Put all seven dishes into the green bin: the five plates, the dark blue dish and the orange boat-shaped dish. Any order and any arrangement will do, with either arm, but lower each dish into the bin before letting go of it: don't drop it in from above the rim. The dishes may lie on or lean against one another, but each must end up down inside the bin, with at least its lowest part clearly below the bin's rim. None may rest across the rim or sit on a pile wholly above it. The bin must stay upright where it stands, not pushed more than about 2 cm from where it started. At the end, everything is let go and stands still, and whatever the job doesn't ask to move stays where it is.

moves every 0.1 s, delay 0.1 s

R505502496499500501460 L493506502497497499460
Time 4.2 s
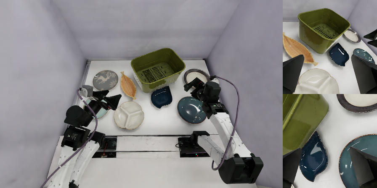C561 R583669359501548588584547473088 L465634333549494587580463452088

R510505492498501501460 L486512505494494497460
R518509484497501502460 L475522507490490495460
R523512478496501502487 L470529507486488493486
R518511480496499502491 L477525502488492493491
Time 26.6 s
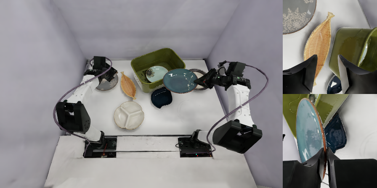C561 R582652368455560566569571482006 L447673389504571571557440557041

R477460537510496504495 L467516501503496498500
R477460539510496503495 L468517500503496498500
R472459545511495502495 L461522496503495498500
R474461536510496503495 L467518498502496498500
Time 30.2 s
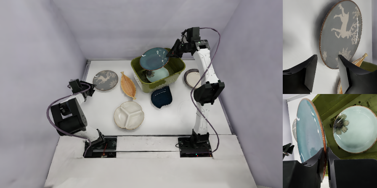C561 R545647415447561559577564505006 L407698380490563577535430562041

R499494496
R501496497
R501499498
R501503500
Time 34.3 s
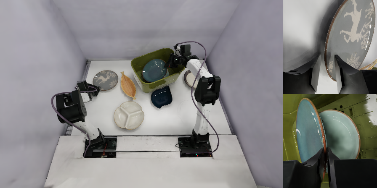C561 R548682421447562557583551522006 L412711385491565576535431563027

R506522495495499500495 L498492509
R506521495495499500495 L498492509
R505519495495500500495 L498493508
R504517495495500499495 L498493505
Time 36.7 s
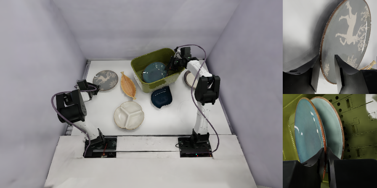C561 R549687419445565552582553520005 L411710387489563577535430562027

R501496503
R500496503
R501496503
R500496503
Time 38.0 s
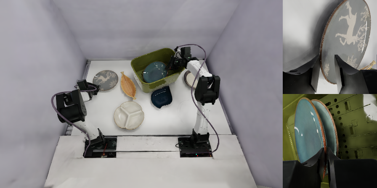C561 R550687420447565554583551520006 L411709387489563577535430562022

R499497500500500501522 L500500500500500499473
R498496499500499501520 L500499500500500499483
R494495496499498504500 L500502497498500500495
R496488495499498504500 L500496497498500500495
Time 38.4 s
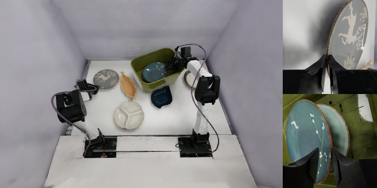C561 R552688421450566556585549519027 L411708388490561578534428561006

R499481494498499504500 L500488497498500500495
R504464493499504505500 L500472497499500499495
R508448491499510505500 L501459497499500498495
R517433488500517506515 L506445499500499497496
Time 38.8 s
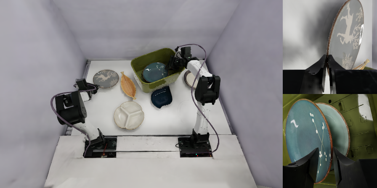C561 R552687420451567555585550516027 L411703388490561579535428560004

R526423485501522506515 L511435502502499495497
R532432482501524506511 L515426510507498494497
R538456478498524505500 L518420517511498494497
R539486477492523505500 L519424519513498494497
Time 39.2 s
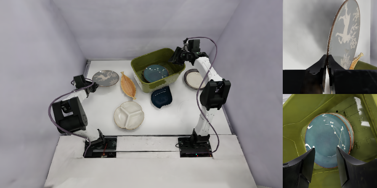C561 R560659416459557571584554505041 L416689386491565576532430564004

R539506477489522505500 L521429517511497493497
R539511477490522505500 L522433515511497493497
R539509475491522505500 L522432515511496493497
R540504475495522504500 L524430515512497494497
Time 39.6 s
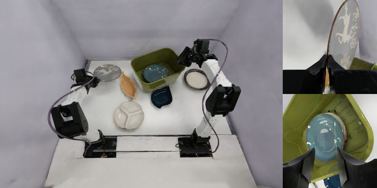C561 R569660409468561572581557487041 L422680387493565576529429564004

R540500477497522504500 L526427516513497494497
R539505478497521504500 L526427516513497495497
R540512478497521505500 L529429515513497495497
R540519478496521505500 L531431514512497495497
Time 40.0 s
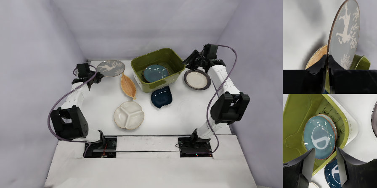C561 R579658402479560577576560474041 L431669389495564577528427562004

R539522478496521505500 L532434513512496495497
R539522478497521505500 L535437512511497496497
R539523478498521505500 L536440512511497496497
R538524478498521505500 L536444512510497496497
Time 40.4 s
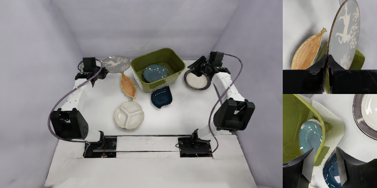C561 R591664394492561579566563458041 L445658390497563577529426561004

R539525479498521505500 L538450513509497497497
R538526479498521505500 L539456514508497497497
R537527479498521505500 L539463515507497497497
R537528478498521505500 L539469515506497498497
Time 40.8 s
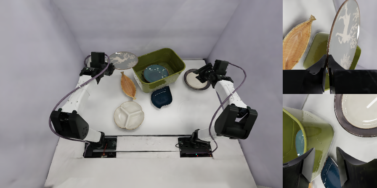C561 R601670387503561579555565448041 L459652390499563578532427560004

R536528478498521505500 L540470514505496498497
R536528479498521504500 L539469515506496498497
R535528479498521505500 L540468515507496498497
R533528479498521505500 L541469514507496498497
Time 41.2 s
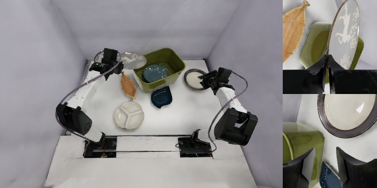C561 R609676382513561578544566440041 L471650391500565576536430561004

R532527479498521505500 L540471514507495498497
R530527480499521505500 L541473514506495498497
R529525481499522505500 L541476513506495498497
R527525482499522505500 L539477513506495498497
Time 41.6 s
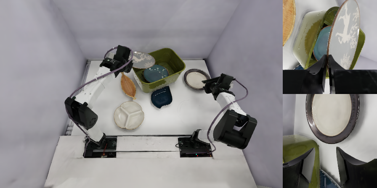C561 R618683376525562574529569433041 L488648391500567574541432561004

R523524486499520505500 L539480512506495498497
R519522490499518504500 L536481512506495498497
R516520492499516504500 L532482513506495498497
R514519493498515503500 L526482512506494498497
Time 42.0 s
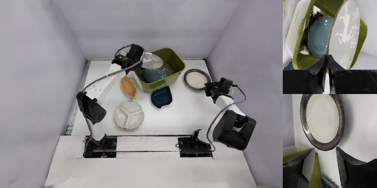C561 R622685374533561572518571432041 L501649392500568573545435561004

R511523496497512503500 L519483512507494498497
R509527498496510503500 L513483512507493498497
R506530500495507503500 L510483512507493497497
R505530499495506503500 L508481513507493496497
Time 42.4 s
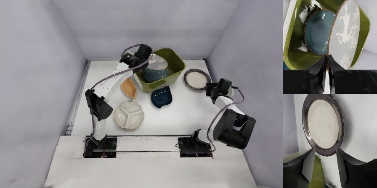C561 R624687375537560571514572432041 L506650392499570572547437562004

R504527499495505502500 L508481512508493496497
R502525499495505502500 L508481511508494496497
R502525499495504502500 L508481511508494496497
R500526499495504502500 L509482512508494496497
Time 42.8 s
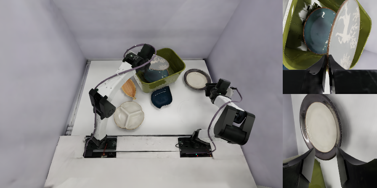C561 R625690376538560571512572432041 L508651392498570571548438562004

R500524497495504502500 L506481513508494496497
R500522495495504502500 L503481513508494496497
R500520494494503502500 L500480512508494496497
R500519494494503502500 L499479512509494495497
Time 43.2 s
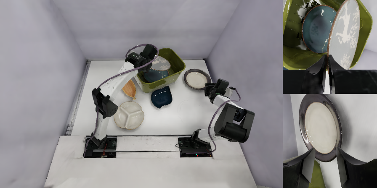C561 R625691377538559571512573433041 L510652392498570571548439562004

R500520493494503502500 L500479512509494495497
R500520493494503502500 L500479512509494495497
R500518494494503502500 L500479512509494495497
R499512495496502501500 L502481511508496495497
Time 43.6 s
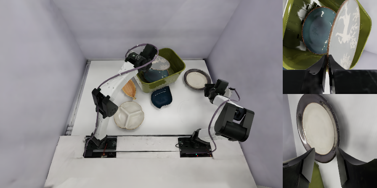C561 R625695377539562568510571430041 L509649393496568574545436562004

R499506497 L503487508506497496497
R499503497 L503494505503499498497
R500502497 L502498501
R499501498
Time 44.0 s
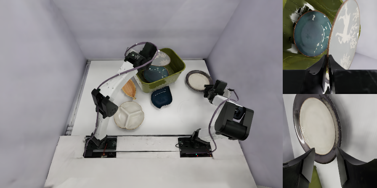C561 R625696376539563567509570429041 L510645395496564577541431559004

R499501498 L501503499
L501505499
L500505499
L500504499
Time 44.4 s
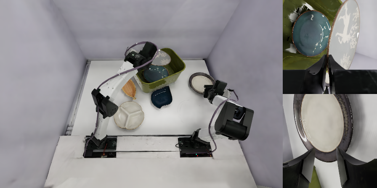C561 R625696376539564566509569428041 L510646395496564577542431559004

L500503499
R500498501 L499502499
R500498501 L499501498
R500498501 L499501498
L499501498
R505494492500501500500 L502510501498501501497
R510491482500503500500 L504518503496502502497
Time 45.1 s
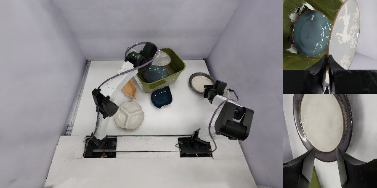C561 R625696375539564566509569428041 L510646396496564577542431560004

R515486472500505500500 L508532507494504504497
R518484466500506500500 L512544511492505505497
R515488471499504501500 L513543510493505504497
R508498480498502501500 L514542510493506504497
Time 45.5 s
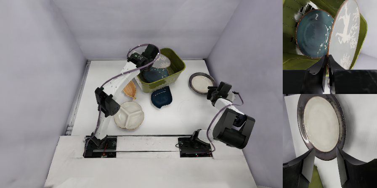C561 R631689367546561564504571430041 L513658397494570572548439563004

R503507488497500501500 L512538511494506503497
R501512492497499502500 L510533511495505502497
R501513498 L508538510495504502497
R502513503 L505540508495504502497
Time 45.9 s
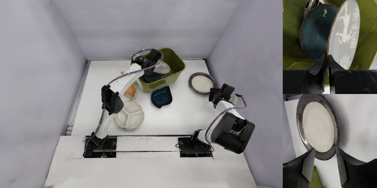C561 R631691365545563563502570429041 L516669399494573568553445564004

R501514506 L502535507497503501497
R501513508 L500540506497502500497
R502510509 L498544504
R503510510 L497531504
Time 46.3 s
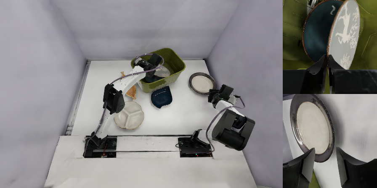C561 R631695365544565561501568427041 L518682400495575566555447565004

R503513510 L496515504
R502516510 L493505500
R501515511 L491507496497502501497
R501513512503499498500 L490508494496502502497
